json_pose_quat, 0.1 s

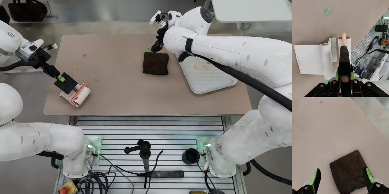R 490 -28 217, 28 56 -78, 88 -47 -1, 87. L 311 452 159, -33 -58 -74, -35 -66 67, 20. Camera -164 10 971, 42 1 -91, 0 -100 -1
{"right": {"position": [0.490, -0.028, 0.217], "rotation": [0.177, -0.810, -0.483, -0.281], "gripper": 0.087}, "left": {"position": [0.311, 0.452, 0.159], "rotation": [0.347, 0.905, -0.228, -0.095], "gripper": 0.020}}

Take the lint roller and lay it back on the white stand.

{"right": {"position": [0.493, -0.036, 0.218], "rotation": [0.175, -0.810, -0.484, -0.280]}, "left": {"position": [0.310, 0.452, 0.159], "gripper": 0.000}}
